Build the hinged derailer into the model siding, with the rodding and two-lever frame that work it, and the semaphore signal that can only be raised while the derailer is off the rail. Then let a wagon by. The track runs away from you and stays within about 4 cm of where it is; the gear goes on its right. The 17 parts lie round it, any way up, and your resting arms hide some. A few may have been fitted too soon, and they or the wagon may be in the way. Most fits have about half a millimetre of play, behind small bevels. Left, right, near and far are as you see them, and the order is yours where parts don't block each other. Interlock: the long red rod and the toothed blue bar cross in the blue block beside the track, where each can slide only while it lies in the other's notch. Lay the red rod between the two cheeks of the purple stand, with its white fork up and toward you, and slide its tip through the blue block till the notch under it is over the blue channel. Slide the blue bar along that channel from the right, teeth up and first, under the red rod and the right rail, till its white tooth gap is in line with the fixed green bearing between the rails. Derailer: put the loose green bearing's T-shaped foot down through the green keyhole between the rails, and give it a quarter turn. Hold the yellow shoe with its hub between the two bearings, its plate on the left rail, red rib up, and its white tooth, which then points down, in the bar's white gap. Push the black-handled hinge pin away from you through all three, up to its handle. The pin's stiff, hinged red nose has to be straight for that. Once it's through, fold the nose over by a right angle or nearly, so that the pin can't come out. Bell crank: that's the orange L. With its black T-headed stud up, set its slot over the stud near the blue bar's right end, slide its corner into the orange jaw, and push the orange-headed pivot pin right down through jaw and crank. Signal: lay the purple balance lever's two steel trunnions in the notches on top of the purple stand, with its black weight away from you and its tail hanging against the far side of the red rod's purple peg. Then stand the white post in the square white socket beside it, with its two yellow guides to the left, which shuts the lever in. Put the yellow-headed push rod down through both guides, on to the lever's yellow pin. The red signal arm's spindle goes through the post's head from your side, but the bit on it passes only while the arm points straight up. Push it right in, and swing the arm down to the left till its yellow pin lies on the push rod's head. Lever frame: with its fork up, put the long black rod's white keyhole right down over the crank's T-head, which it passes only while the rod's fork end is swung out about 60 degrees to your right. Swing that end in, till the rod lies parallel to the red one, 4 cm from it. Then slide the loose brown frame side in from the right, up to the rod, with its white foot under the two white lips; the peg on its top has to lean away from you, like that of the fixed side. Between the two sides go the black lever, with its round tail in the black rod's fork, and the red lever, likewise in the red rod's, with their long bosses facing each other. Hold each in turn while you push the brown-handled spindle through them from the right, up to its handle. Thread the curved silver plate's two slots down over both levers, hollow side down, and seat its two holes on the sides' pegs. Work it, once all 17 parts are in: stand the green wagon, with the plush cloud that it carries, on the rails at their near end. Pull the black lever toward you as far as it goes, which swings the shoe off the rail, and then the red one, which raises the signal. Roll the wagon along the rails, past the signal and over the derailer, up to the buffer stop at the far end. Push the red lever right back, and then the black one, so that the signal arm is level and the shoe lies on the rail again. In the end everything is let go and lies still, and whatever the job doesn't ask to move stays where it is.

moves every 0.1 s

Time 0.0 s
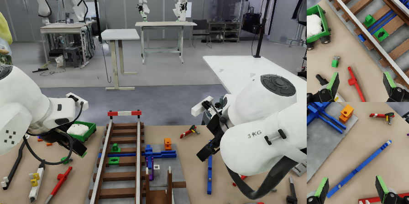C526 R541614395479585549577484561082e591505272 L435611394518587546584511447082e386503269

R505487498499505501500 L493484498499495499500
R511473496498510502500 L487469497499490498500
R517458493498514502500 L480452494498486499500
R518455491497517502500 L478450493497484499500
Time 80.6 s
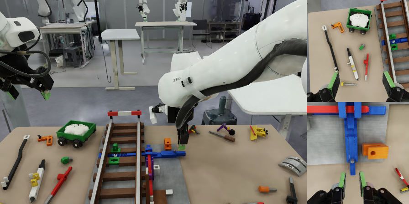C526 R523625419499600501499499600024e571519316 L414566390502589546600500495076e387509244

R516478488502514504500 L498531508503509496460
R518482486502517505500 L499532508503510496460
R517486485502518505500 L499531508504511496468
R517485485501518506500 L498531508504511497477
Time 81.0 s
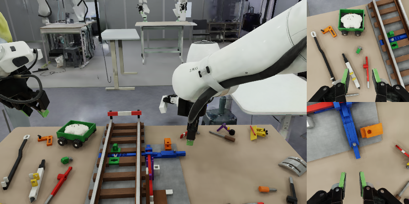C526 R530617414493600504525498597024e578512307 L413579393513586549598496480040e382508247

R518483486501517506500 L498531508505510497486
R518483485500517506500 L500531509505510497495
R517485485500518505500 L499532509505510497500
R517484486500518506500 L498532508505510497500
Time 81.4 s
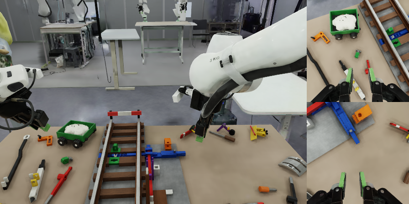C526 R538610409487599507550500587024e584508297 L412592396524582552594495466030e375507254

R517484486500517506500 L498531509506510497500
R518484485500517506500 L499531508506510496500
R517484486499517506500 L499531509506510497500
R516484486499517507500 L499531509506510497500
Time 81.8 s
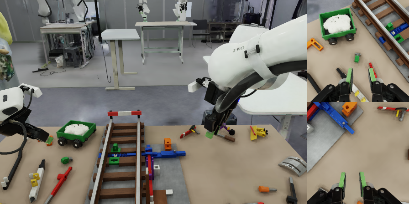C526 R545603403481597511571506571024e590505286 L411605399534577554587495452030e365507266

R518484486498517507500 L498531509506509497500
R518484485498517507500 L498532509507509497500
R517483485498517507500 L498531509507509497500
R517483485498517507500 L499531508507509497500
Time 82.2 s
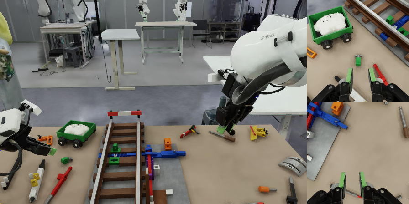C526 R553596398474596515586515549024e595505275 L411618402544570556580497440030e349513282

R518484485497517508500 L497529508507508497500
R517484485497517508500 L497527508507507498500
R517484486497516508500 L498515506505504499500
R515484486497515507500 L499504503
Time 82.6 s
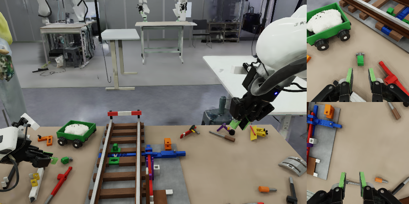C526 R560589392468593518593527526024e599506265 L410627405551565557575500434030e335524292

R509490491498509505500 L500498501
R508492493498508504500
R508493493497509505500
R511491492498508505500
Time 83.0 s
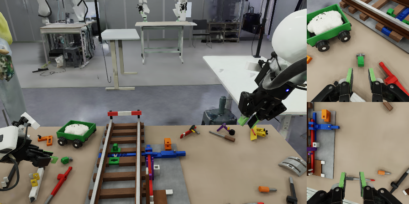C526 R564585390465592520594533512024e601506260 L410627405550565557575500434030e335524291

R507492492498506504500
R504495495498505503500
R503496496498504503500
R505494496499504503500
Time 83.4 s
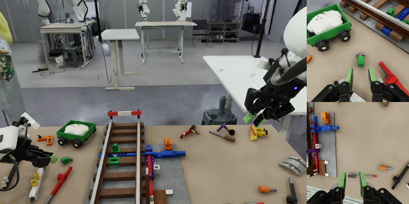C526 R567583388463591520593537504024e601507256 L410627405550565557575500434030e335524291

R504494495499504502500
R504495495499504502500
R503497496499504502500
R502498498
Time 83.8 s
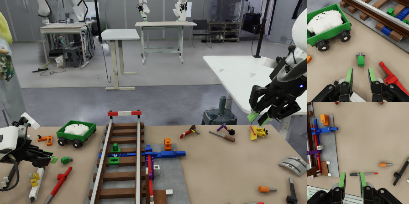C526 R568581386462590521592539498024e602508254 L410627405550565557575500434030e335524292

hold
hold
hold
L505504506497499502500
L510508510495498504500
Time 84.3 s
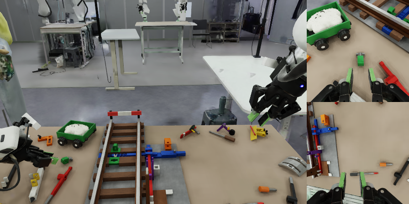C526 R568581386462590521592540498024e602508254 L411628405549567556576500435030e337523293

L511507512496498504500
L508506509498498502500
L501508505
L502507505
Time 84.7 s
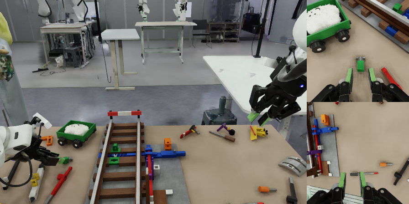C526 R568581386461590521592540498024e602508254 L414631409545570555577500436030e344520300

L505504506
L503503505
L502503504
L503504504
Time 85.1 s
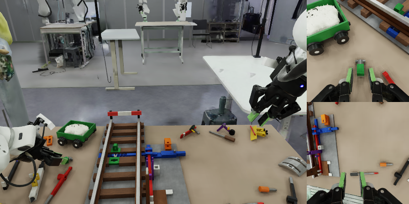C526 R568581386461590521592540498024e602508254 L415633410545570555577500436030e345521304

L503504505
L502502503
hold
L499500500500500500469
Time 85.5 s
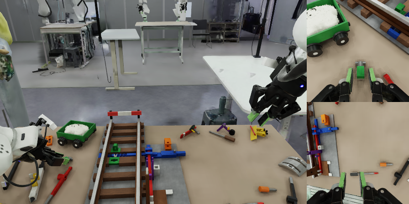C526 R568581386461590521592540498024e602508254 L416634411545570555577500436029e345522305

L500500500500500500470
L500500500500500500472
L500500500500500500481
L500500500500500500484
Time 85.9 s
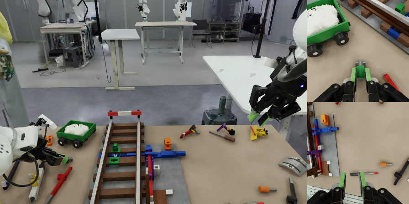C526 R568581386461590521592540498024e602508254 L416634411545570555577500436015e345521305

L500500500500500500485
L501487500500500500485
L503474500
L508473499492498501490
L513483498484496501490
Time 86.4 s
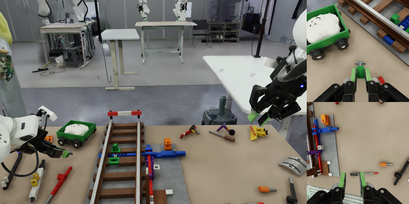C526 R568581386461590521592540498024e602508254 L418626411544574550578495438015e353515299

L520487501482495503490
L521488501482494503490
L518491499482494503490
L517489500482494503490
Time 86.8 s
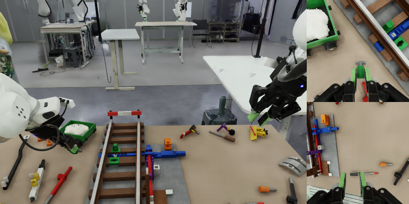C526 R568581386461590521592540498024e602508254 L427622411538587532584483448015e378506295

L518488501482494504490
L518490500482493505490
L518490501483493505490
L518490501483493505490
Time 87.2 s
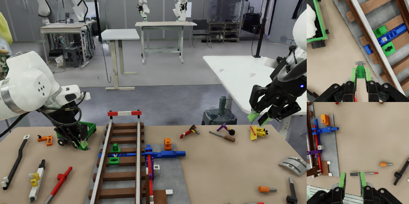C526 R568581386461590521592540498024e602508254 L436618410530595512590476462015e394506298

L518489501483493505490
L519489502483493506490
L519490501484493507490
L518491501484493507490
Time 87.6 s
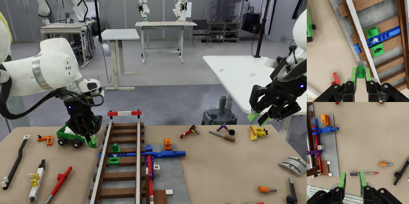C526 R568581386461590521592540498024e602508254 L444614410521597491595477478015e413512304

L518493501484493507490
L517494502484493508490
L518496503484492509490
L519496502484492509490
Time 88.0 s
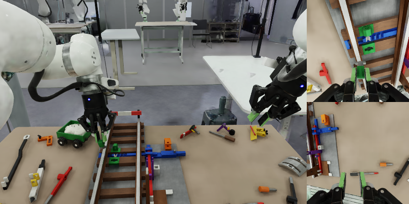C526 R568581386461590521592540498024e602508254 L453613409512595470599486493015e426524315

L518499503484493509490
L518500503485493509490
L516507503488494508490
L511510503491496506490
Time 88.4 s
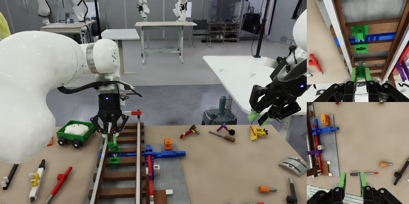C526 R568581386461590521592540498024e602508254 L460617409504588453600497504015e431539329

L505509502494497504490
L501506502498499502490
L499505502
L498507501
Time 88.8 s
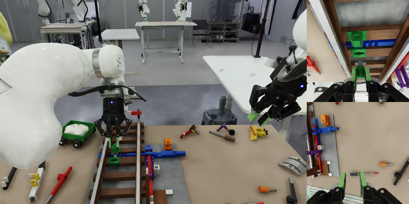C526 R568581386461590521592540498024e602508254 L462620409503586450600500505015e431545333

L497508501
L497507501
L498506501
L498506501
